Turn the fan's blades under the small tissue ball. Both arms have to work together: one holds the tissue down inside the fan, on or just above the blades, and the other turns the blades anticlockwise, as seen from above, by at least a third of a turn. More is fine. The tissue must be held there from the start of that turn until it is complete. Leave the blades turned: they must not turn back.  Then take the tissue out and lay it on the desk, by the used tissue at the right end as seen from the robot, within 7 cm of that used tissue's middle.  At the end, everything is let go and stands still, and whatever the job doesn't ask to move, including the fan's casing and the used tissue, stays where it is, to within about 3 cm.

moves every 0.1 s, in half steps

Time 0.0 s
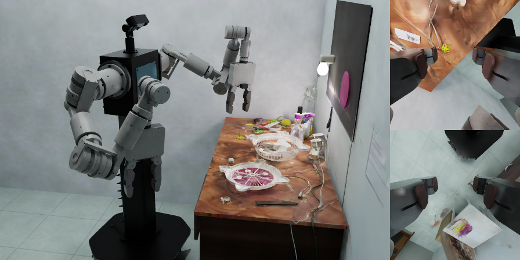C520 R446694597492599506589505545101e420649558 L561669790492600504412495452102e544626823

L498508477500502500500e501502488
L493524412496508502500e500506455
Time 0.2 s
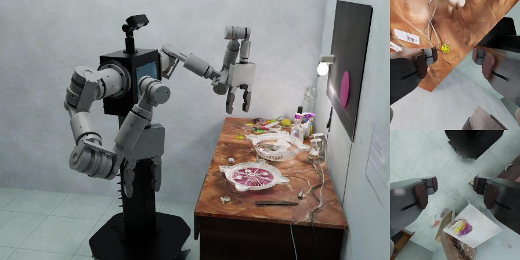C520 R446694596492599506589505545101e420649558 L560670786492600504412495454102e544626821

L482546344495514504500e497508417
L465566297496520502500e489510387
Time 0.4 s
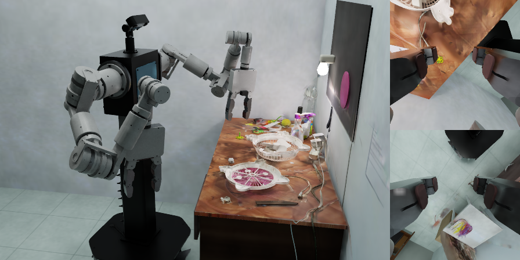C520 R446694596492599506589505545101e420649558 L558677767491600503409493459102e544627811

L451574272496524497500e480510372
L442572272496526493500e469504368
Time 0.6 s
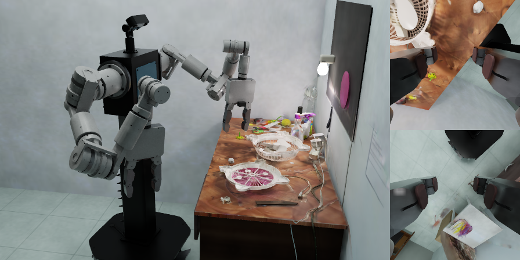C520 R446694596492599506589505545101e420649558 L553685743492600503406494467102e541628797

L440562296497524488500e464500382
L448546339496520487500e466498408
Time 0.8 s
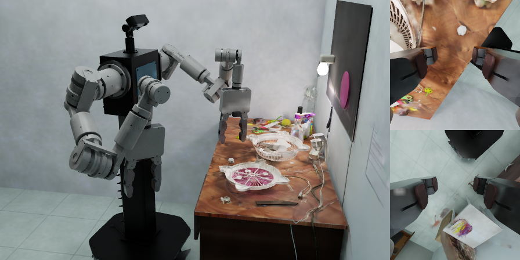C520 R446694596492599506589505545101e420649558 L546692722497600502403498475102e538628786

L468526402496514491500e477498444
L488506461496506497500e490500480
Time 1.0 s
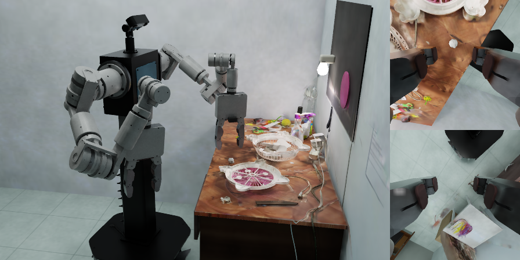C520 R446694596492599506589505545101e420649558 L543694714499600501402500479102e535628781

L499498489
L501496493
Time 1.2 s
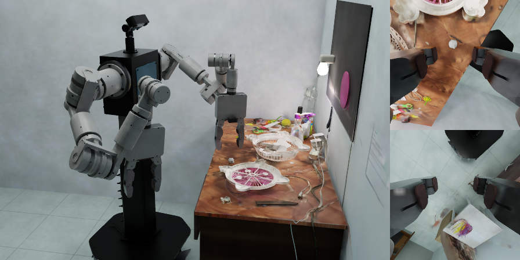C520 R446694596492599506589505545101e420649558 L543694714499600501402500479102e535628780

L501496493
L502496495
L502496495
L501496493
L501496493
L502496495
L502498495
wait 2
L502510495500502500490
L505522493500502500490
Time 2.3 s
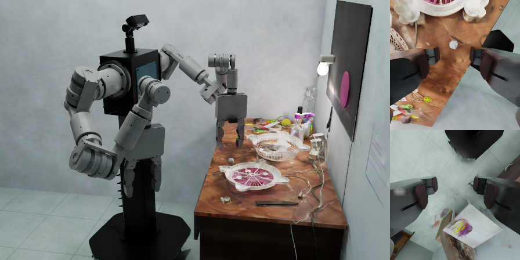C520 R446694596492599506589505545101e420649558 L544695713499600501402500480091e535629780

L505526493
L505524491499500498483
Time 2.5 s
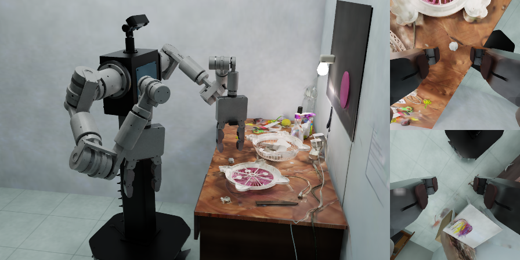C520 R446694596492599506589505545101e420649558 L544698712500600501402500480084e535630780

L505524493499500498483
L505526493
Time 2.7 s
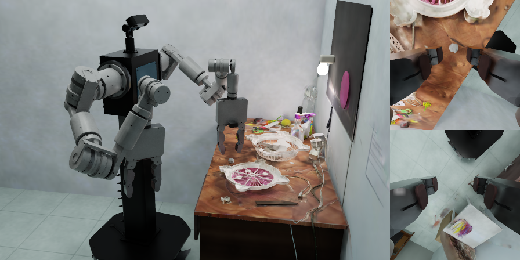C520 R446694596492599506589505545101e420649558 L545701711500600500402500480075e534631781

L505524493
L504520494
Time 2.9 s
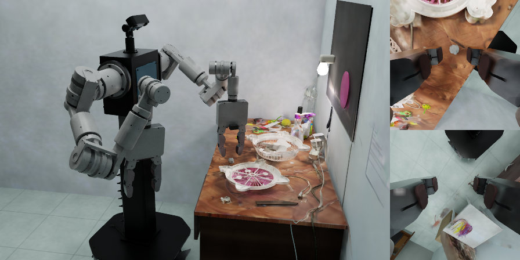C520 R446694596492599506589505545101e420649558 L545703711500600500402500480075e534632781

L502516495
L503516496500500500486
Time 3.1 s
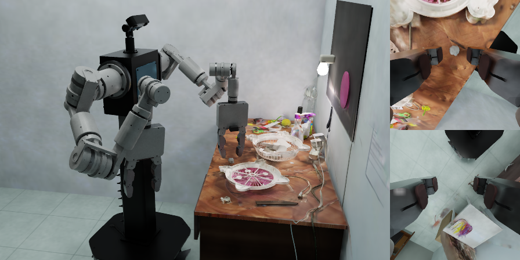C520 R446694596492599506589505545101e420649558 L545705710500600501402500480068e534633781

L503516496500500500486
L501514497
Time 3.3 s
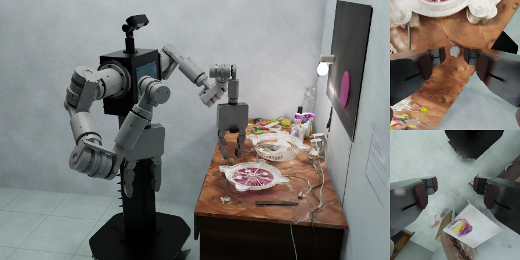C520 R446694596492599506589505545101e420649558 L546707710500600501402500480060e533633781

L501512497
L502512499e491514495
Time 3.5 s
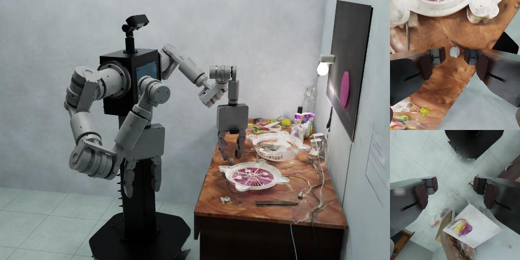C520 R446694596492599506589505545101e420649558 L546708710500600501402500480061e533634781

L502510499e491514495
L498510496
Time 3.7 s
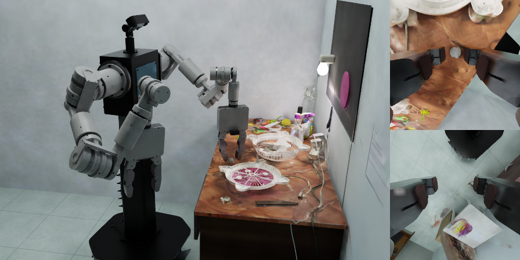C520 R446694596492599506589505545101e420649558 L546710710500600501402500480061e532636781

L501508497
L501506497500500500486
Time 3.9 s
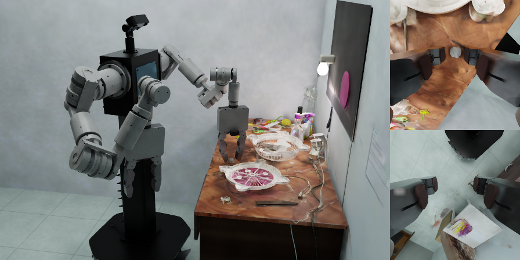C520 R446694596492599506589505545101e420649558 L546710710500600501402500479054e532636781

L501506497500500500486
L502506499
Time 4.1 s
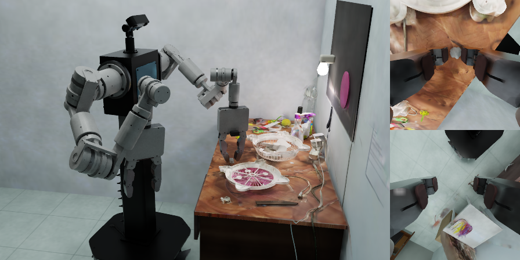C520 R446694596492599506589505545101e420649558 L546711710500600501402500479045e532636781

L500506500
L500506500
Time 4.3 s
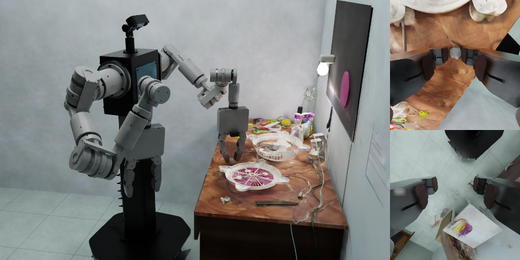C520 R446694596492599506589505545101e420649558 L546712710500600501402500480045e532637781

L500506500
L501504497
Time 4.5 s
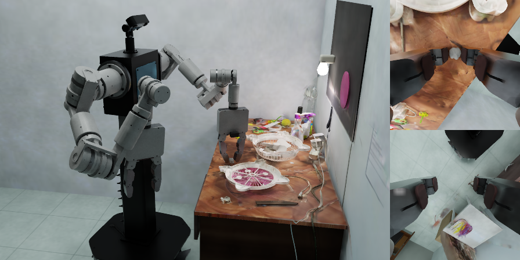C520 R446694596492599506589505545101e420649558 L546712710500600501402500480045e532637781

L501504497
hold
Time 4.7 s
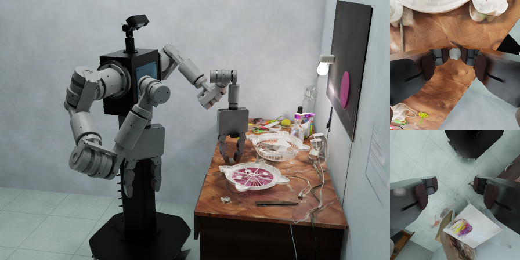C520 R446694596492599506589505545101e420649558 L546713710500600501402500480045e532637781

L500504500
L500504500e491512495
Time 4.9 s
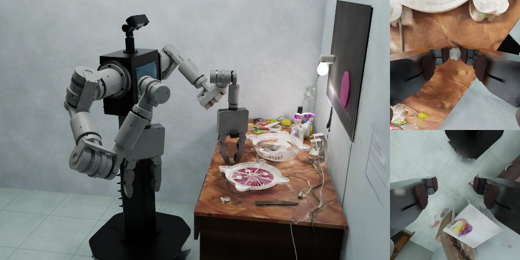C520 R446694596492599506589505545101e420649558 L546713710500600501402500480045e531638781

L502504499e491510495
L498504496
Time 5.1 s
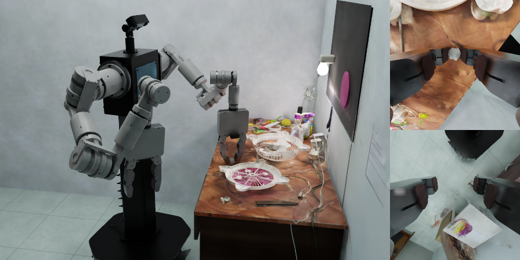C520 R446694596492599506589505545101e420649558 L546714710500600501402500480045e531639781

L499504498
hold
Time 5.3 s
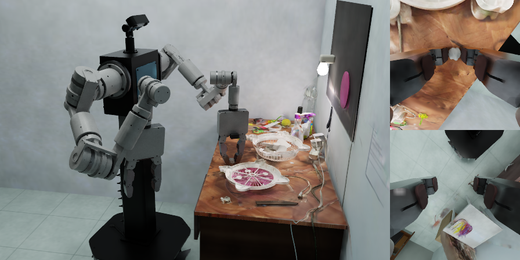C520 R446694596492599506589505545101e420649558 L546714710500600501402500480045e531639781

L501502497500500500489
L502500499500500500489
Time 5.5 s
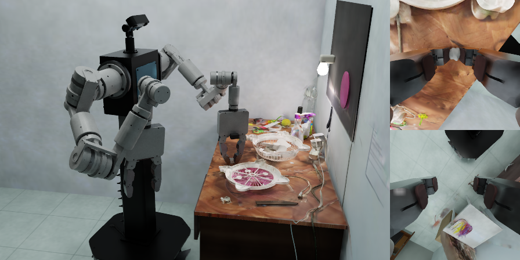C520 R446694596492599506589505545101e420649558 L546715710500600501402500479034e531639781

L500500500500500500490
L499500498500500500490
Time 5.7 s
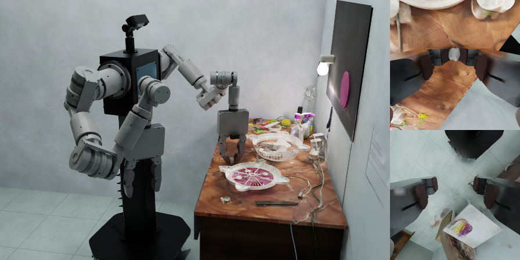C520 R446694596492599506589505545101e420649558 L546715710500600501402500479021e531639781

hold
hold
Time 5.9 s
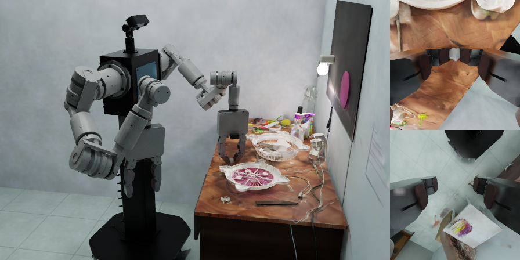C520 R446694596492599506589505545101e420649558 L546715710500600501402500479021e531639781

hold
hold
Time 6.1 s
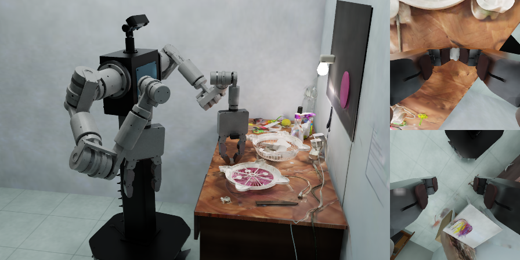C520 R446694596492599506589505545101e420649558 L546715710500600501402500479022e531639781

hold
L502488499
L502476499
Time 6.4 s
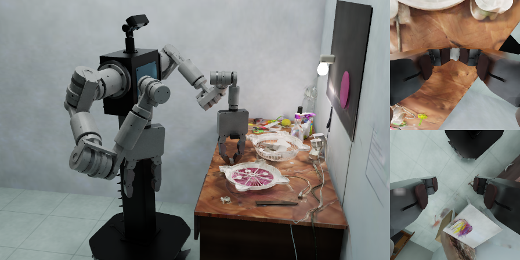C520 R446694596492599506589505545101e420649558 L546714710500600501402500480021e531639780

L500472500
L500476500
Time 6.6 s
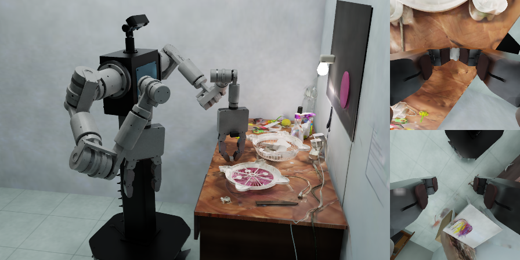C520 R446694596492599506589505545101e420649558 L546711710499600502402500480021e531637780

L501476497
L500474500
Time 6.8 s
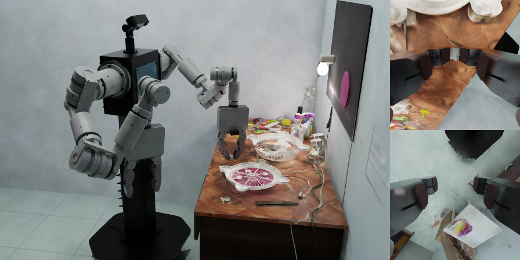C520 R446694596492599506589505545101e420649558 L546709710499600501402500480021e531636779

L500472500
L502472499
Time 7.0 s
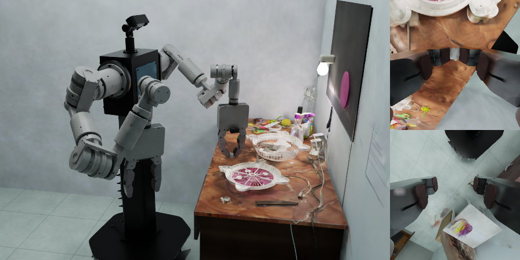C520 R446694596492599506589505545101e420649558 L546706710499600501402500480021e532634779

L502472499
L499470498
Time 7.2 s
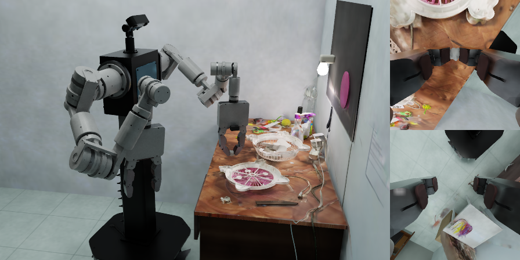C520 R446694596492599506589505545101e420649558 L546703710500600501402500480021e532632778

L499470498e510478502
L502484499e510484506
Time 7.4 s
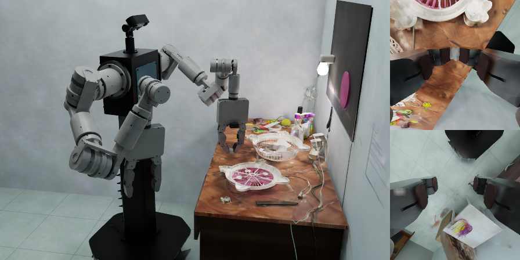C520 R446694596492599506589505545101e420649558 L545700709499600501402499480021e533630777

L504482500
L503474501
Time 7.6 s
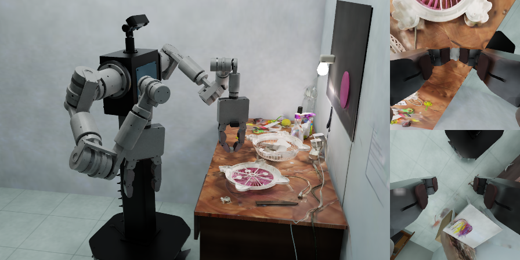C520 R446694596492599506589505545101e420649558 L546698710499600501402500480021e533629777

L500472500
L500472500
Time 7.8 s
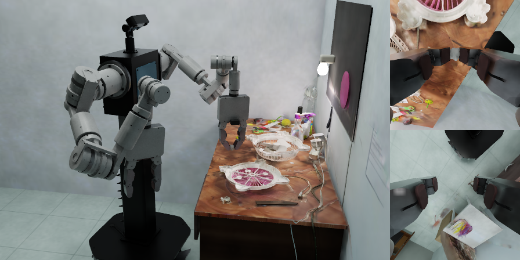C520 R446694596492599506589505545101e420649558 L546695710500600501402500480021e534627777

L501472497
L501472497
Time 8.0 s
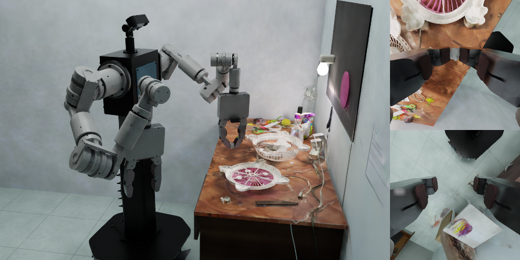C520 R446694596492599506589505545101e420649558 L546692710500600501402500480021e534625776

L500472500
L500482500
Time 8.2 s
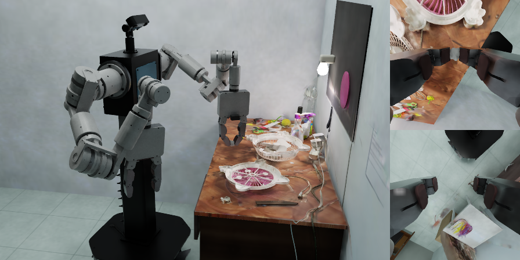C520 R446694596492599506589505545101e420649558 L546689710500600501402500480021e534623775

L500482500
L500476500
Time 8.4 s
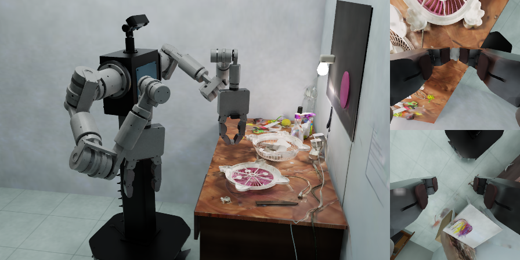C520 R446694596492599506589505545101e420649558 L546687710500600501402500480021e534622775

L502472499e508476503
L502476499e508476503
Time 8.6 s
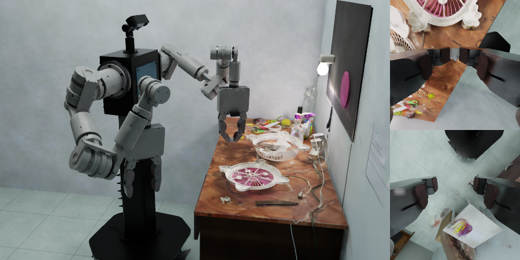C520 R446694596492599506589505545101e420649558 L545684710499600501402499480021e535620775

L502486499
hold
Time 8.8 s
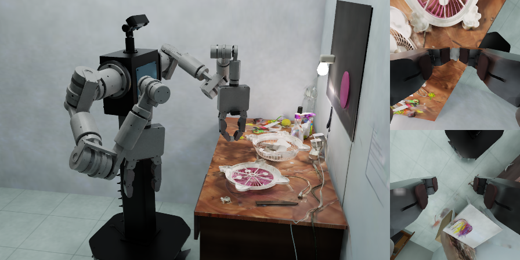C520 R446694596492599506589505545101e420649558 L546683710499600501402500480021e535618775

hold
hold
L519498497496496500500e504502507
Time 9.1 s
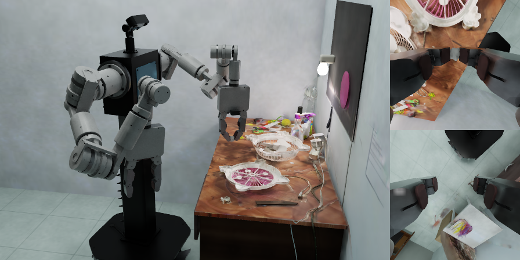C520 R446694596492599506589505545101e420649558 L546683710499600501402500479021e535619775

L572496496488488499500e511502522
L641496507483476497500e518500538
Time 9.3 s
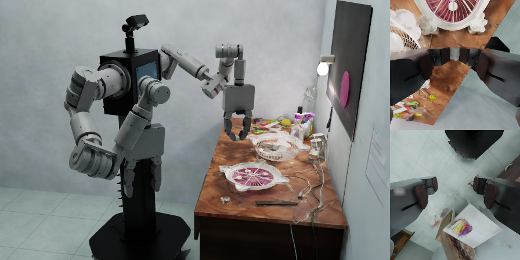C520 R446694596492599506589505545101e420649558 L557683709500600495404499474021e537619778

L694496532479466497500e522498549
L720498568479464494500e524498557
